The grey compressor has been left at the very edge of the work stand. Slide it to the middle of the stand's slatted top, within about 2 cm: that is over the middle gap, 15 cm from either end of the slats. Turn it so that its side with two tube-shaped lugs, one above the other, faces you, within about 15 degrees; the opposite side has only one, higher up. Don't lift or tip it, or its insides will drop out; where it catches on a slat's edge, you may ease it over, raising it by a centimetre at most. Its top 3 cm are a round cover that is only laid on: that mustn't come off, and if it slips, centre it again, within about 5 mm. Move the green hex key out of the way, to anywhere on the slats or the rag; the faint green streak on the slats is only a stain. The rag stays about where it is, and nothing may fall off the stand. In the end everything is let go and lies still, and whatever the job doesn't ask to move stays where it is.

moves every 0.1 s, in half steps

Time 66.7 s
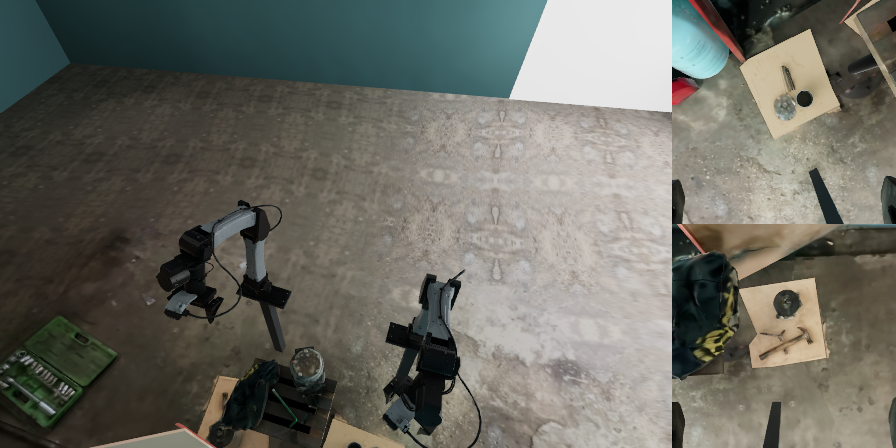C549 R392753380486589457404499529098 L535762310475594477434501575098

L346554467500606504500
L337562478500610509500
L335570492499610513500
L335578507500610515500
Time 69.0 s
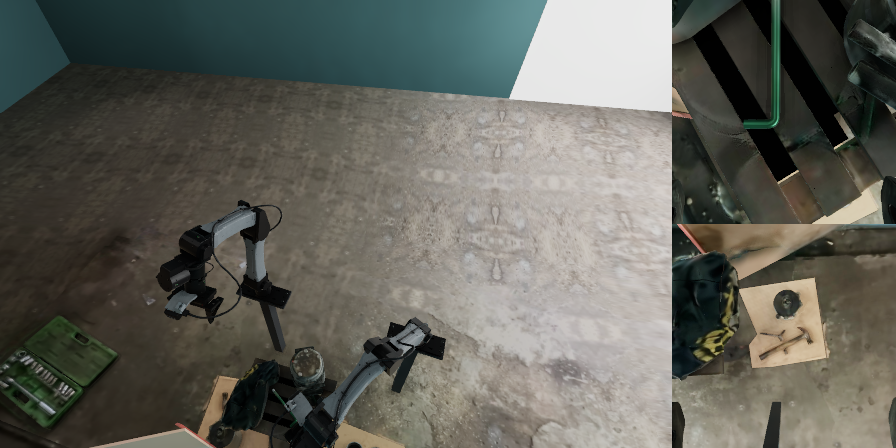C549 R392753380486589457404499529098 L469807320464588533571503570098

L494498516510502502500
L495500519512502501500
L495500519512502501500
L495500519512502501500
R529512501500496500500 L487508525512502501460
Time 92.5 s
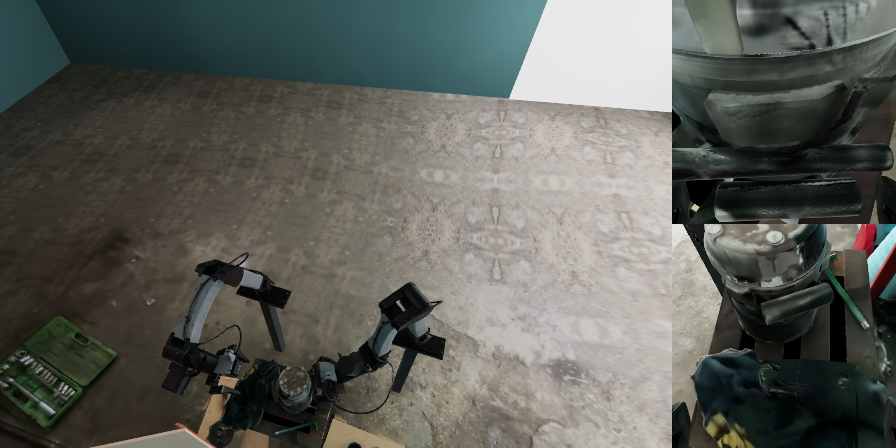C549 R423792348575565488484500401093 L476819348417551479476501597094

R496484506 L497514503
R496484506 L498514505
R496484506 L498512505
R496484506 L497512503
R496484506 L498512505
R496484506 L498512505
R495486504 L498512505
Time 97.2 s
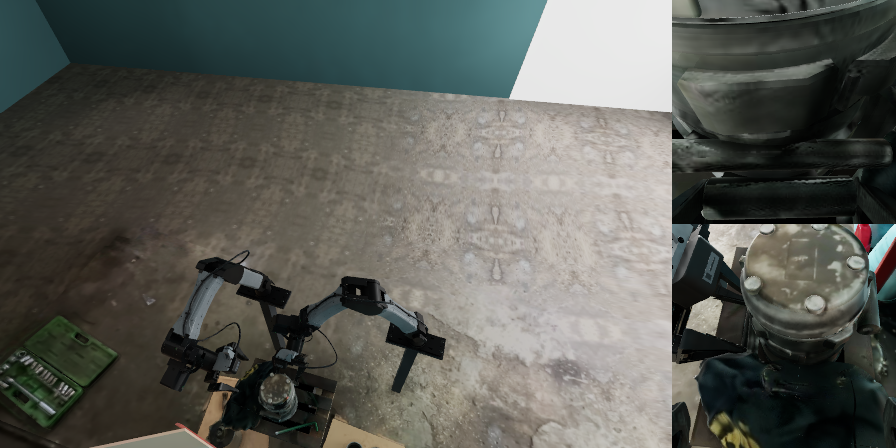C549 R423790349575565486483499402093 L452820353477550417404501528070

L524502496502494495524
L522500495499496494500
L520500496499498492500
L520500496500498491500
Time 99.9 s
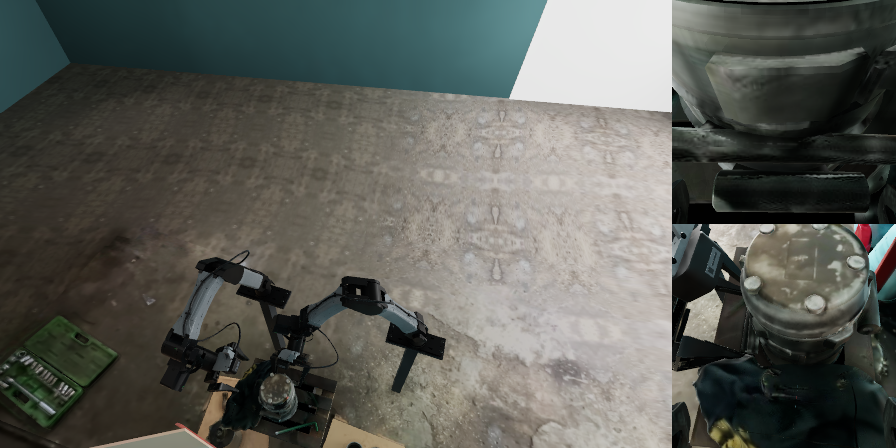C549 R423790349575565486483499402093 L454821353478551417403500526094

L549446566499498492500
L560424583
L574414574496496495500
L582416558494494496500
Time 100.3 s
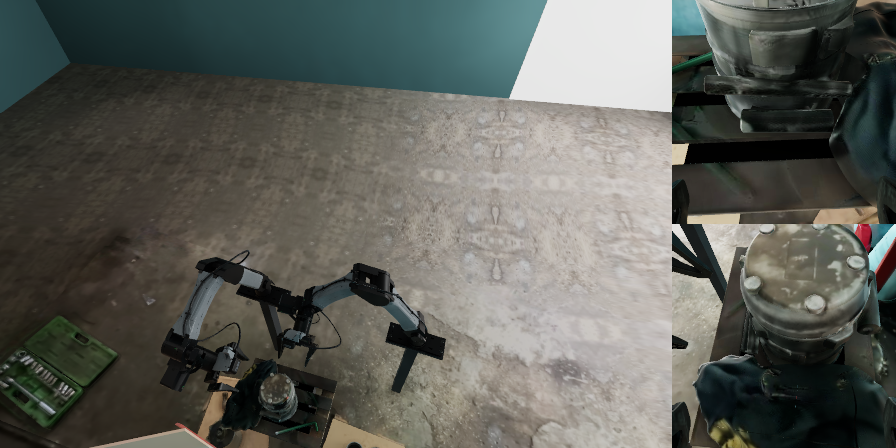C549 R423790349575565486483499402093 L459811368475553419404498529094

L569444522493490494500
L554472498492490491500
L540494487491492489500
L529498487491494489500
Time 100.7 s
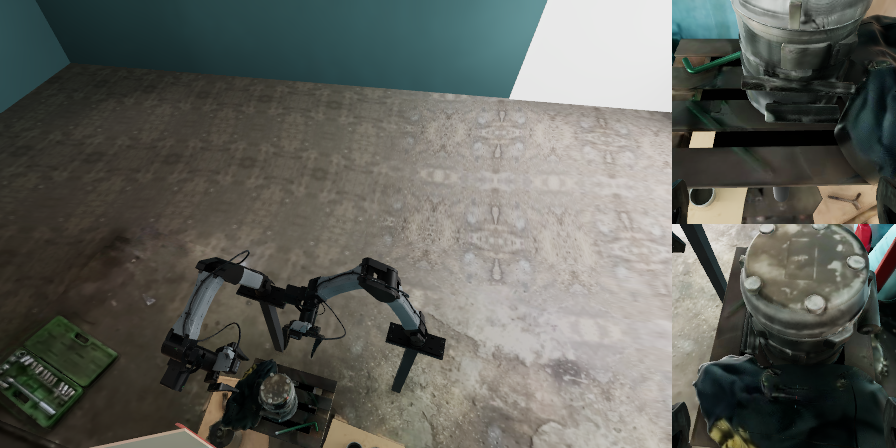C549 R423790349575565486483499402093 L464806371476553419404498527094

L524496485492496491500
L522496486492496491500
L520496487490496493500
L519496487490496493500
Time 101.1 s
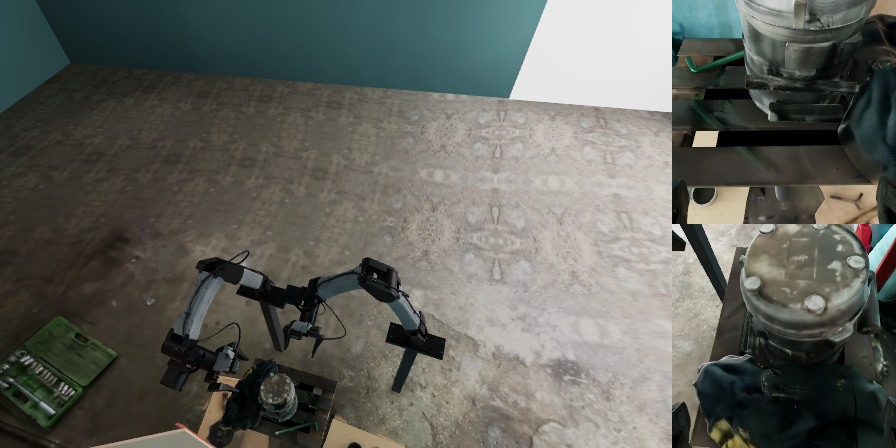C549 R423790349575565486483499402093 L464806371477553419404498526094

L519496487490496493500
L519496487492496492500
L519496487492498491500
L520496487492498491500
L519496487492498491500
L519496487492498492500
L519496487492498492500
L519496487492498492500
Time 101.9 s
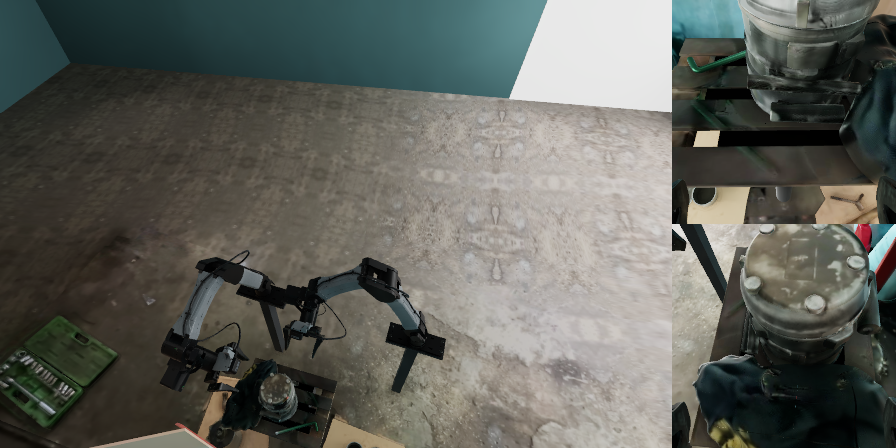C549 R423790349575565486483499402093 L464806371477553419403498526094

L517494488492498492500
L517494488492498492500
L515494489492498492500
L514494492492498492500
L514494492493498494500
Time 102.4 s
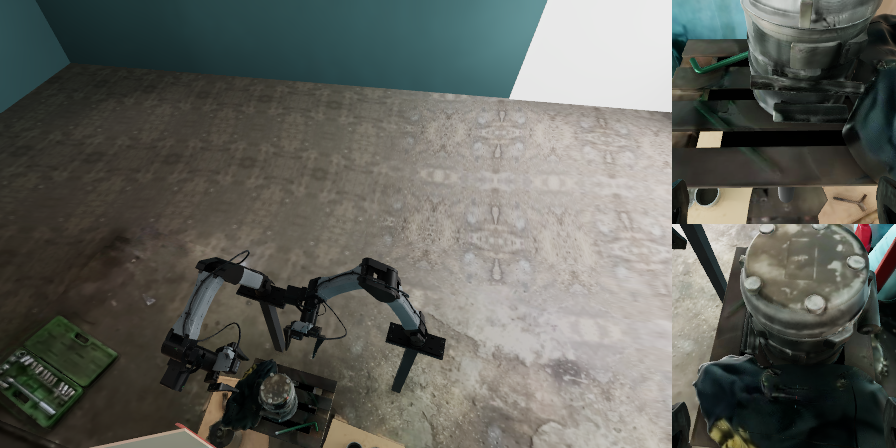C549 R423790349575565486483499402093 L465806371478553418403499526094

L514494492493498494500
L511494491493498494500
L511494491493498494500
L511494491493498494500
L511494491493498494500
L511494491493498494500
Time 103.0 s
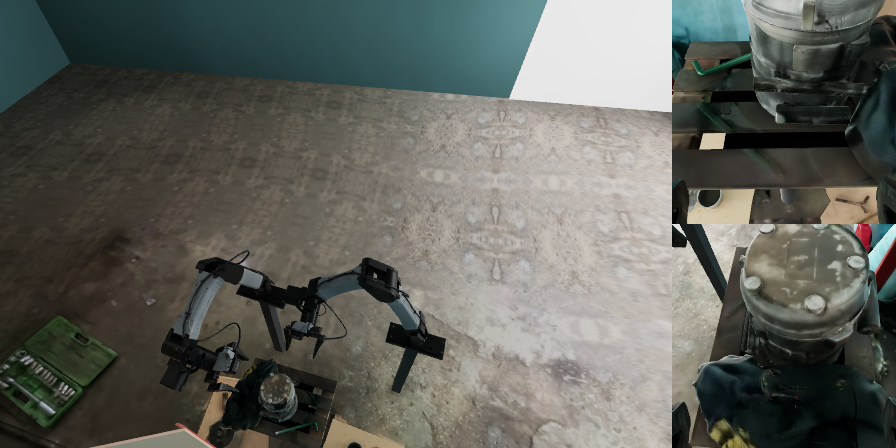C549 R423790349575565486483499402093 L465806371478552417403501526094

L510496493496498495500
L507498495
L504498498
hold
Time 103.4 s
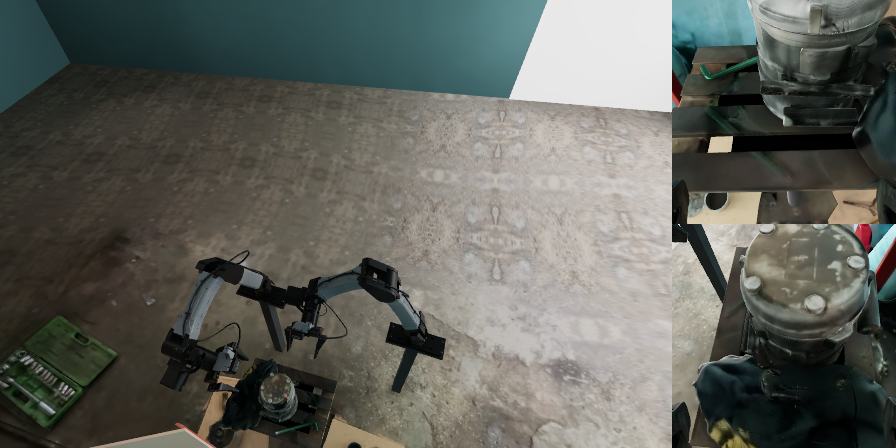C549 R423790349575565486483499402093 L466805370480551417403503526094

hold
hold
hold
hold
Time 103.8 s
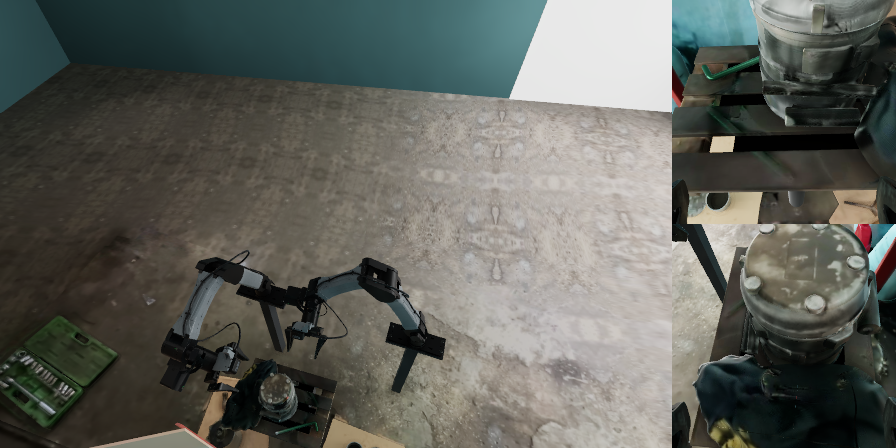C549 R423790349575565486483499402093 L467805370480551417403503525094

hold
hold
hold
hold
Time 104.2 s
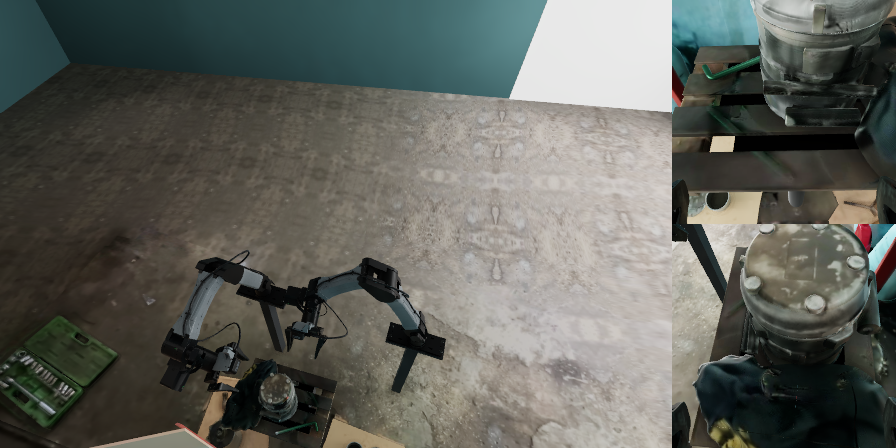C549 R423790349575565486483499402093 L467805370480551417403503525094

hold
hold
hold
hold
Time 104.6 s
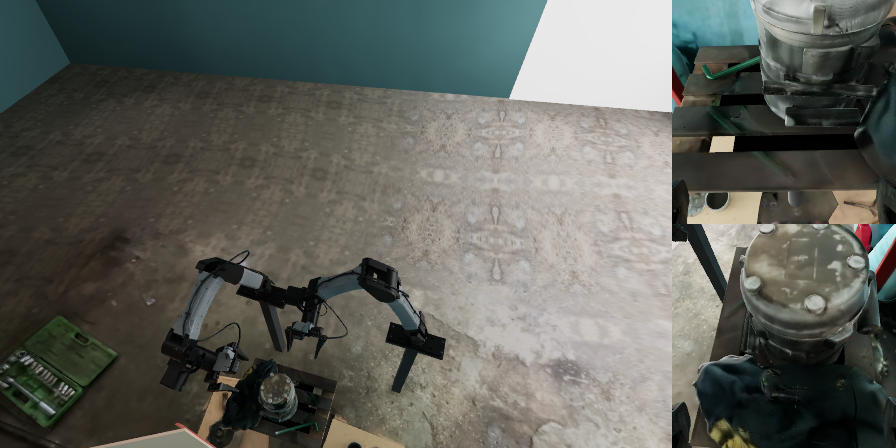C549 R423790349575565486483499402093 L466805370480551417403503525094

hold
hold
hold
hold
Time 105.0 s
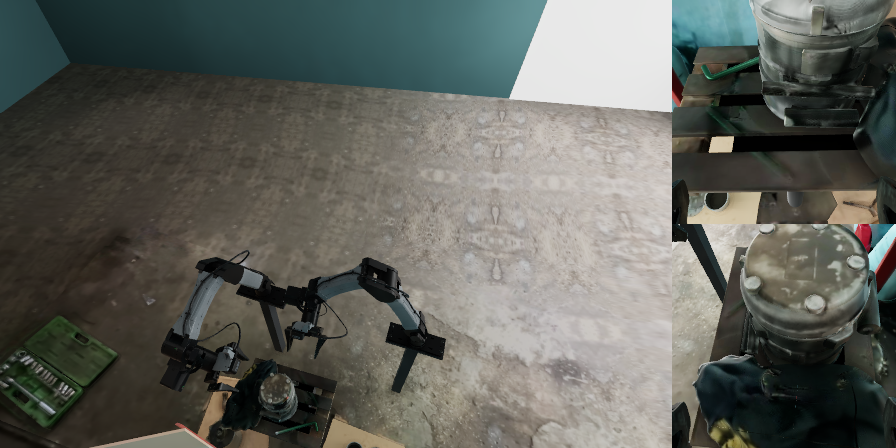C549 R423790349575565486483499402093 L466805370480551417403503525094

done
